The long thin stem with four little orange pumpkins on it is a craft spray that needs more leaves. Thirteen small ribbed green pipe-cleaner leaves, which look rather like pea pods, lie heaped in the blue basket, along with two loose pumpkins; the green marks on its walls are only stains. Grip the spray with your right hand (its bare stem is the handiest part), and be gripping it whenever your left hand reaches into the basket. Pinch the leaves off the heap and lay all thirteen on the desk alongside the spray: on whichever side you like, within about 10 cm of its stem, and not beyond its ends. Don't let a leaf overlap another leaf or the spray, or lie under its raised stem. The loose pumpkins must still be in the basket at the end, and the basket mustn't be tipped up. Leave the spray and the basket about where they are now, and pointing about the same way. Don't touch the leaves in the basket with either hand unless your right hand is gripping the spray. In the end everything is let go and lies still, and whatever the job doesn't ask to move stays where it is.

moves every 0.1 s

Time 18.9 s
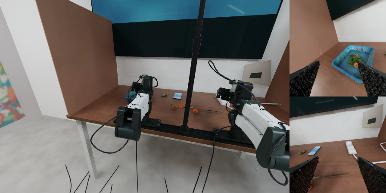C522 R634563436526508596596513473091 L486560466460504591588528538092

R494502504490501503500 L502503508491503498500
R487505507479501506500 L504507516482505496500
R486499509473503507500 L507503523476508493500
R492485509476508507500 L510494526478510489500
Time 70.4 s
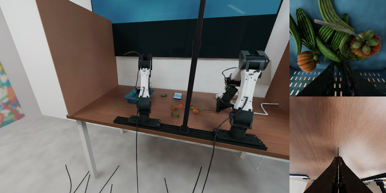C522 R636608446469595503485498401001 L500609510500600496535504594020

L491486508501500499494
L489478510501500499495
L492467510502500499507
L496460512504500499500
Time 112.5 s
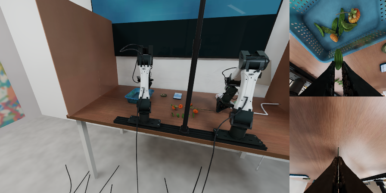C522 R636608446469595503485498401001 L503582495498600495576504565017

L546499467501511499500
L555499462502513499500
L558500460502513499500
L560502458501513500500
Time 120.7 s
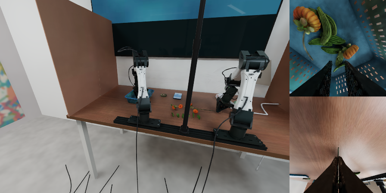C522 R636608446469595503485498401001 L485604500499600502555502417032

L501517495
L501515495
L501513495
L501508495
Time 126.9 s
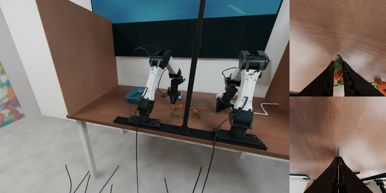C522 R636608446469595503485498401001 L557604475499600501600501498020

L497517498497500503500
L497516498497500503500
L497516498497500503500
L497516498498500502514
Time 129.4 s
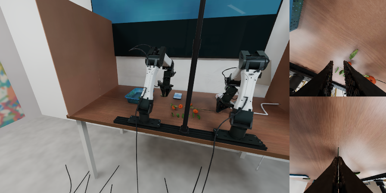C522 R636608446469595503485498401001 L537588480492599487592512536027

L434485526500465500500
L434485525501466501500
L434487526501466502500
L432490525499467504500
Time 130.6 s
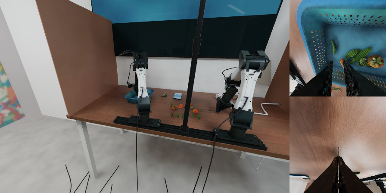C522 R636608446469595503485498401001 L481596498496598479526522594027

L489526485496497502500
L490519487496498502500
L490511490497498502500
L491506491497498501500
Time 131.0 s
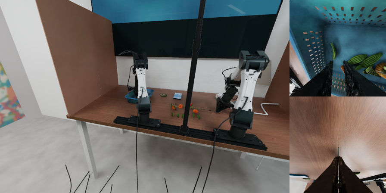C522 R636608446469595503485498401001 L481601497496597477525523594027

L491504492498498501500
L491504492498498501500
L492503492498498501500
L492502493498498501500
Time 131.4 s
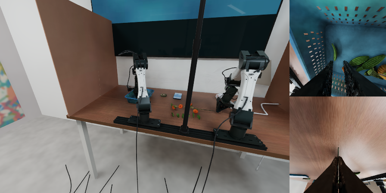C522 R636608446469595503485498401001 L480602496496597476524524594027

L493501495
L496501497
L498500498
hold
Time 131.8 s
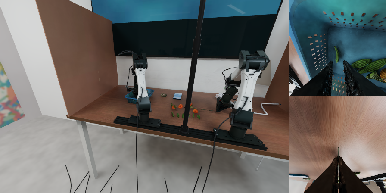C522 R636608446469595503485498401001 L478602495495597475523525594027

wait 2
L497502499
L493504497
L494507497
L496508498
L499509499
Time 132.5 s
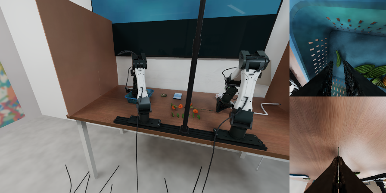C522 R636608446469595503485498401001 L477605494496597476521525595027

L500509498
L500509498
L500509498
L500507499
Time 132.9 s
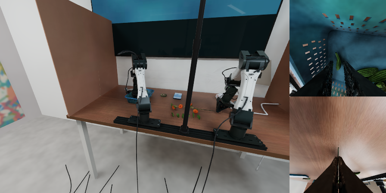C522 R636608446469595503485498401001 L477607493495597476521524595027

L500505499
L500504499
L500503499
L500503499
L500503500
L500503500499502500495
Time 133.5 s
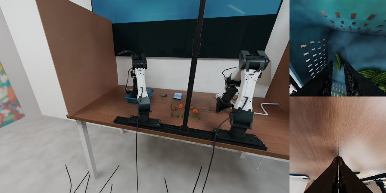C522 R636608446469595503485498401001 L476608493495597476522525594025

L500502500499501500495
L500501501500501500494
L500500501500500500494
L501500501500500500494
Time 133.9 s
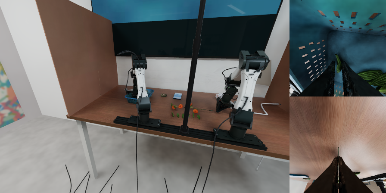C522 R636608446469595503485498401001 L476608493495597475523525594017

L501500501500500500494
L501496504500500500494
L502492508500500500495
L502484510501500500495
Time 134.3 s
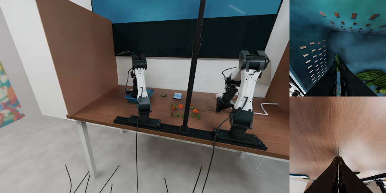C522 R636608446469595503485498401001 L476608493495596473523527593009

L502477512502500500495
L503466511503500500495
L503459511504500500495
L504452511507507498495
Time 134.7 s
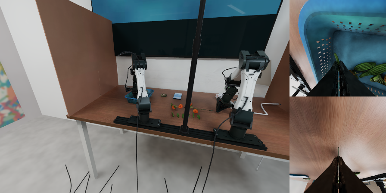C522 R636608446469595503485498401001 L476601493496595470524530592006

L505445512511514496507
L517444509515522494500
L528444507518527492500
L541457501517530491500
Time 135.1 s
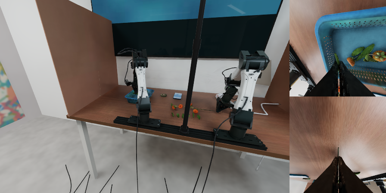C522 R636608446469595503485498401001 L479587495494598481542519589007

L551473494515532491500
L550484490511530492500
L545486490509526493500
L530486494508517494500
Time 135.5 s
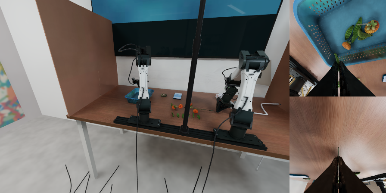C522 R636608446469595503485498401001 L492585492496600492566509574007

L518487497506510495500
L511488499505505496500
L510488500504503497500
L509488500504502497500
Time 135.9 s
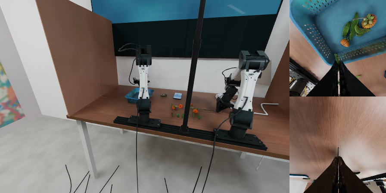C522 R636608446469595503485498401001 L493584492497600493570507571007

L509488500504502497500
L508490500504501497500
L506494499502501498500
L504498499
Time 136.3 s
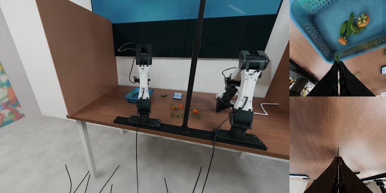C522 R636608446469595503485498401001 L495581492499600497571503570007

hold
hold
hold
hold
L511501497500504500500
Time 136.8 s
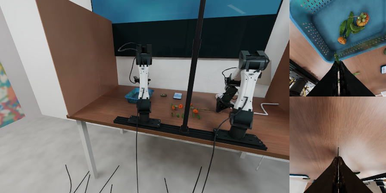C522 R636608446469595503485498401001 L496582492499600496572503570007

L523501494500508500500
L542501490500515500500
L553500488501520500500
L563501485502524500500
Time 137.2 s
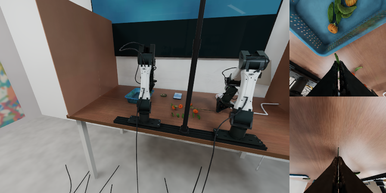C522 R636608446469595503485498401001 L511583488498600496583504555007

L568501484501526500500
L570502483501526500500
L571502484501526500500
L571503486501526500500
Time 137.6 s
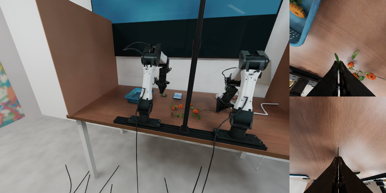C522 R636608446469595503485498401001 L536583481497600498597503526007

L573504489501526500500
L568512491500525500500
L564518492500524500500
L548531495499522501500
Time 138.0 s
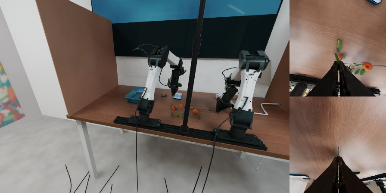C522 R636608446469595503485498401001 L559586475497600499600503497007

L536540499500520500500
L519543502500516501500
L507545501498513502500
L498543498497509504500
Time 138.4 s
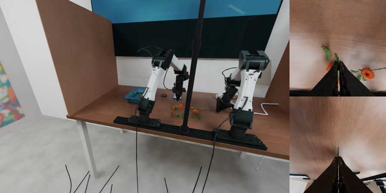C522 R636608446469595503485498401001 L567597476500600501598500481007

L496540497497505504500
L496530498497503504500
L497524498498502503500
L497519499498501503500
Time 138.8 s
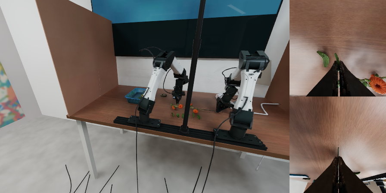C522 R636608446469595503485498401001 L567603475500600501597500477007

L497516498498501503500
L497514499498500503500
L497514499498500503500
L497514499498500503517
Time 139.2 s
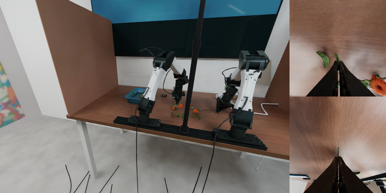C522 R636608446469595503485498401001 L567604475500600501597500477010

L497514499498500503517
L497511499498500503510
L498506500
hold
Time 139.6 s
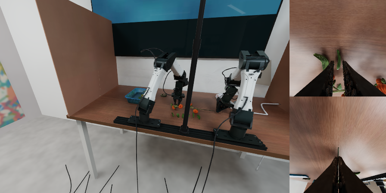C522 R636608446469595503485498401001 L566607475497600498597502477023

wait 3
L500494501
L501488501
L501473503
L504458505
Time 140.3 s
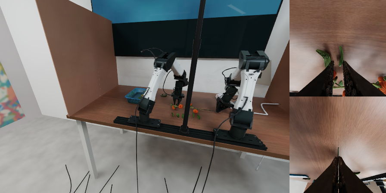C522 R636608446469595503485498401001 L564606473494600495597505477023

L497441513504495496500
L488429518506491495500
L468436528508487494510
L449450538508483493510
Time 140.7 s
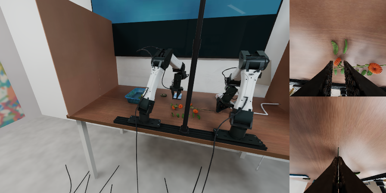C522 R636608446469595503485498401001 L558591477495600495599505484029

L432469539506481496505
L425482533503483498500
L423489527502485499500
L424490527503487499500
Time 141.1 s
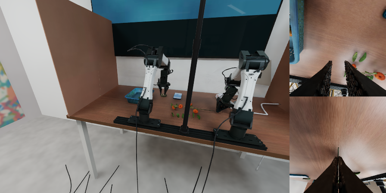C522 R636608446469595503485498401001 L534588489497600495600503506032

L424488528504487499500
L425487528504487499500
L426487529504487500500
L427488532504488500500
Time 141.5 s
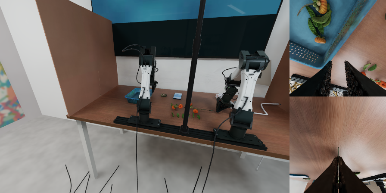C522 R636608446469595503485498401001 L508586497499600496597502524032

L434499531503489500500
L440512526502489501500
L457523519502492501500
L470529515502495501500
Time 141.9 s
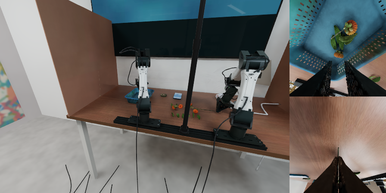C522 R636608446469595503485498401001 L491592505499600497594502535032

L482528509
L488530500
L492525495
L493519495
